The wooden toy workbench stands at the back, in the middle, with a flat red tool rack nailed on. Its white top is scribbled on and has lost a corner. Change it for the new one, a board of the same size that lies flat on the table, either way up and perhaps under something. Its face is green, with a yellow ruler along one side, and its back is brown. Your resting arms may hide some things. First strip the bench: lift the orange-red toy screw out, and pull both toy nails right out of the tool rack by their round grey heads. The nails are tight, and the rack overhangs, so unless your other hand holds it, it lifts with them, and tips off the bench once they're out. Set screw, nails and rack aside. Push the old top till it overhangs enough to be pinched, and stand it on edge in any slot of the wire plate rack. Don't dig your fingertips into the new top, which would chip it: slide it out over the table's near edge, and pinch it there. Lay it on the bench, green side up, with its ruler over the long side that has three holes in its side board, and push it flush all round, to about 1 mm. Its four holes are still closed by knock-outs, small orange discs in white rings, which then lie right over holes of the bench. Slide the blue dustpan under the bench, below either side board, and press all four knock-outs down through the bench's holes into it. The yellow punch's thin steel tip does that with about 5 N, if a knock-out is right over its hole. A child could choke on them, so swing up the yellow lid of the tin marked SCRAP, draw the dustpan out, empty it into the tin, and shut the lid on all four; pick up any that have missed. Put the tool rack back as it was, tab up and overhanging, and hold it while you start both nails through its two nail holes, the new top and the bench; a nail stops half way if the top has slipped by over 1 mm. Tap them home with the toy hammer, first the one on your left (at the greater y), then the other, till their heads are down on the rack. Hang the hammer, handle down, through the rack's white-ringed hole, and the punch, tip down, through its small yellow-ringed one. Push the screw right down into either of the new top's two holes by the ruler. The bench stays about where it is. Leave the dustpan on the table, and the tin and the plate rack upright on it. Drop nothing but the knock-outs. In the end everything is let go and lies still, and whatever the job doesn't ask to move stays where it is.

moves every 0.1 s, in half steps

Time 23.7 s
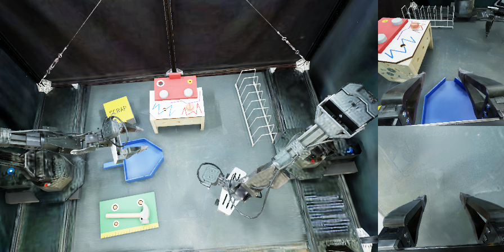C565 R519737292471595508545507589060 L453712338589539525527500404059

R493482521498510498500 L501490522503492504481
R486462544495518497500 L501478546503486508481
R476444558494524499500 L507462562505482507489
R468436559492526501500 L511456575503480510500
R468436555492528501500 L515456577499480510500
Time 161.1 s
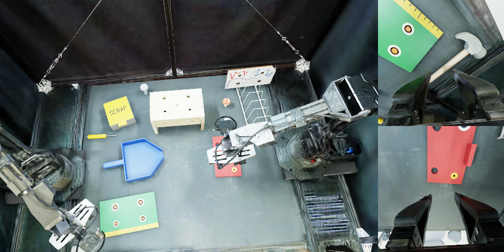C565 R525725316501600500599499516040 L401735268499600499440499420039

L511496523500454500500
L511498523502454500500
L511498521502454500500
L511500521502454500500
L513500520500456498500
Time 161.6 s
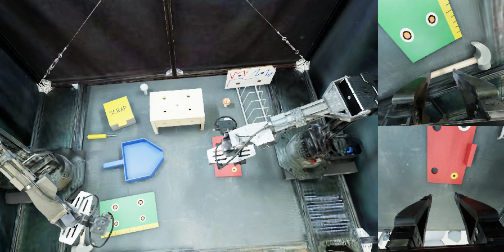C565 R525725316501600500599499516040 L403735273499600500475500403039

L511502519500456500500
L510504517500454500500
L510508513502454500500
L508512513502454500500
L505516509502468500500
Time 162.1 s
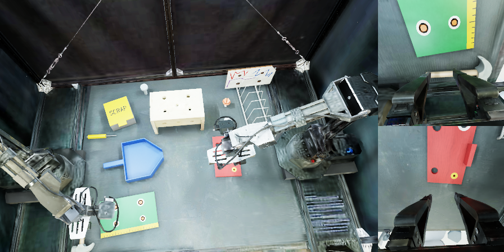C565 R525725316501600500599499516040 L404736275499600500508500400039

L505518507500482500500
L505518505500490500500
L503518506502490500500
L503520506502490502500
L503512506502494502500
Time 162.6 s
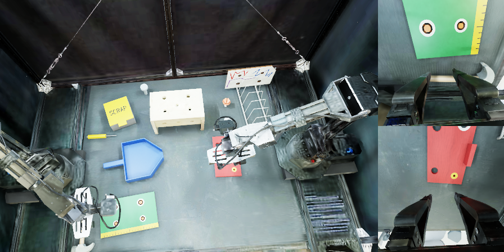C565 R525725316501600500599499516040 L405740276499600500515500401039

L503506504
L501504506
L501502504
L501502504
L501502504
L503502504
L503502504
L503502504
L503500504
L503500504
L503500504
L503502504
L503500504
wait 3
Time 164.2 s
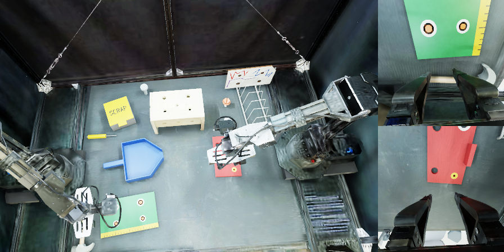C565 R525725316501600500599499516040 L405741276499600500516501401039

L504518499500498500520
L506536497500498500520
L508538499500498500511
L508530503
L517518504
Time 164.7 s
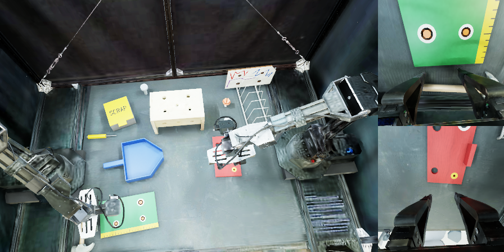C565 R525725316501600500599499516040 L406746276499600500518501402058

L523508507
L535502503
L548498497
L556498496
L562498497
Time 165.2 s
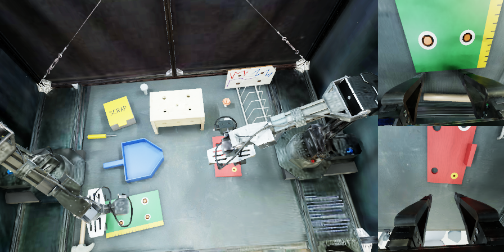C565 R525725316501600500599499516040 L413747276498600501518501402058

L574496495
L582496496
L587498498
L587496498
L587496498
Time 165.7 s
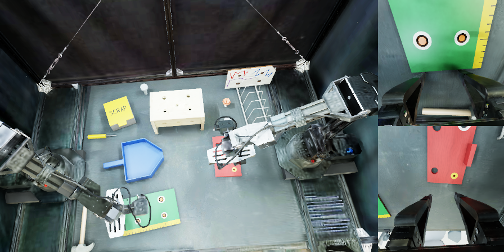C565 R525725316501600500599499516040 L427747276497600501518501402058

L589496497
L589496497
L589496499
L589496499
L589494499
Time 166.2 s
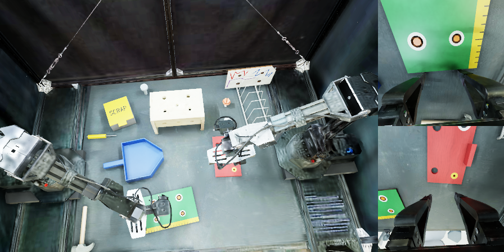C565 R525725316501600500599499516040 L446747275497600501518501402058

L589496499
L591494499
L589494501
L589494501
L589494501
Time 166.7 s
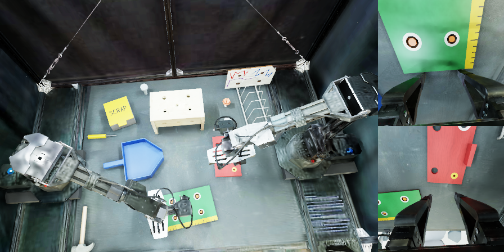C565 R525725316501600500599499516040 L462747275497600500518501402058

L589492499
L589494501
L589492499
L500500500500500500500
L500500500500500500500
